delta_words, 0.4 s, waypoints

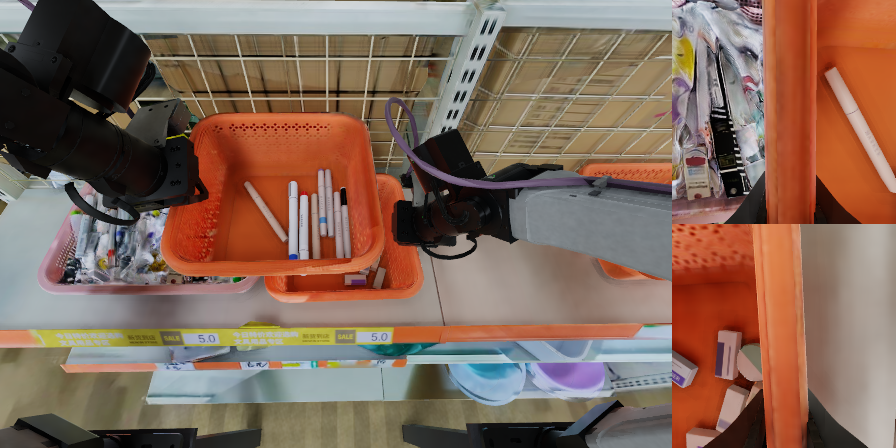R 127 480 285, -23 90 36, 97 23 5, 14. L -186 332 254, 19 91 37, 97 -22 4, 13. Camera 553, 1 85 53, 100 -1 0

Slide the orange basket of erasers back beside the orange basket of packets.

R right 163 up 11 near 14 cw 2 tipleft 1 close 14 L right 6 away 1 tipaway 0 close 13
